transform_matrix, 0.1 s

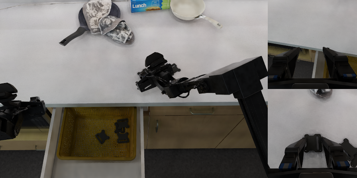R 536 -21 26, 71 39 -58, 52 -85 8, 39. L 369 388 113, 78 12 -62, 16 -99 0, 58. Camera -15 15 845, 50 1 -87, -1 -100 -2
right matrix: 0.467 0.522 0.714 0.536 0.358 -0.850 0.386 -0.021 0.809 0.076 -0.584 0.026; gripper: 0.039
left matrix: 0.608 0.161 0.778 0.369 0.102 -0.987 0.124 0.388 0.787 0.004 -0.616 0.113; gripper: 0.058

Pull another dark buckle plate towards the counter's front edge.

right matrix: 0.471 0.511 0.719 0.510 0.334 -0.858 0.392 0.012 0.817 0.055 -0.574 0.023; gripper: 0.029
left matrix: 0.608 0.162 0.778 0.369 0.102 -0.987 0.125 0.388 0.788 0.004 -0.616 0.114; gripper: 0.059
